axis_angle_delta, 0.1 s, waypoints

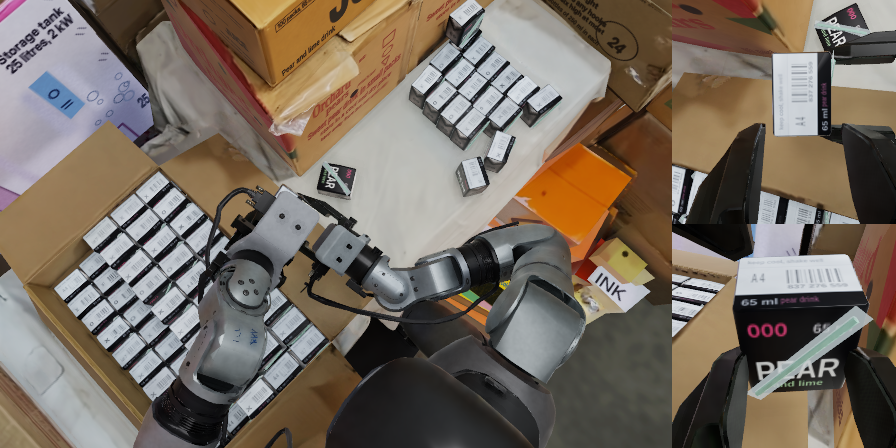R 296 -101 152, 100 2 -5, 3 -99 14, 40. L 294 -69 213, 29 -58 -76, -95 -7 -30, 34. Camera 155 -19 854, 12 -15 -98, -78 -63 0

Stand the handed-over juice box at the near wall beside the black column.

right position: 0.0 -0.1 -0.1; rotation: 0.46 0.85 0.27 0.2; gripper: 3.6
left position: 0.2 -0.8 -0.9; rotation: 0.36 -0.86 0.37 0.3; gripper: 4.9
